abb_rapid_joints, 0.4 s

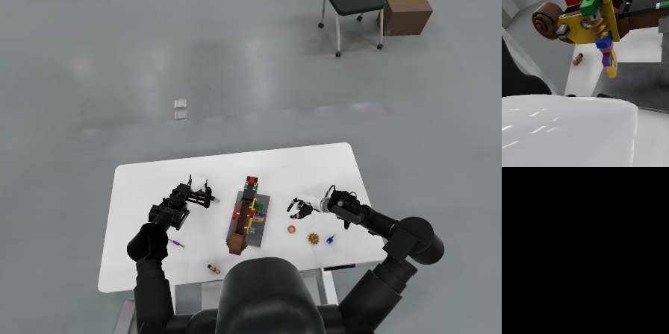R joints 111 -49 -46 98 -5 11 -7, 377 -159 197, -29 84 -45, 92 12 -37, 26, tips -57 133 184, -66 177 196, -55 135 143, -77 133 138, -98 136 136. L joints -76 13 33 -37 60 1 -4, 568 197 53, -4 -8 -100, 88 -48 1, 34, tips 26 131 193, 32 183 203, 30 137 150, 52 135 148, 72 138 148. Camera 2 -7 1229, 50 -1 -87, -6 -100 -2
T_ROB_R: MoveAbsJ [110.8,-49.2,-46.4,97.8,-4.7,10.5,-7.2], vmax, fine, tool0;
T_ROB_R: g_MoveTo 25.7;
T_ROB_R: Set_thumb [-57.2,133.4,183.9];
T_ROB_R: Set_index [-65.5,177.1,195.6];
T_ROB_R: Set_middle [-54.9,134.7,143.2];
T_ROB_R: Set_ring [-77.2,133.3,137.7];
T_ROB_R: Set_little [-97.7,136.4,135.6];
T_ROB_L: MoveAbsJ [-76.4,13.1,32.7,-37.4,59.9,0.6,-3.8], vmax, fine, tool0;
T_ROB_L: g_MoveTo 33.6;
T_ROB_L: Set_thumb [26.3,131.2,192.9];
T_ROB_L: Set_index [31.6,182.5,203.0];
T_ROB_L: Set_middle [29.7,136.9,150.5];
T_ROB_L: Set_ring [52.1,134.6,147.7];
T_ROB_L: Set_little [72.3,137.5,148.2];

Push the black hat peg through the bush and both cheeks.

T_ROB_R: g_MoveTo 30.0;
T_ROB_R: Set_index [-65.3,176.5,195.5];
T_ROB_L: MoveAbsJ [-71.0,8.4,32.8,-28.3,60.0,1.3,-7.0], vmax, fine, tool0;
T_ROB_L: g_MoveTo 31.2;
T_ROB_L: Set_thumb [26.5,130.6,193.2];
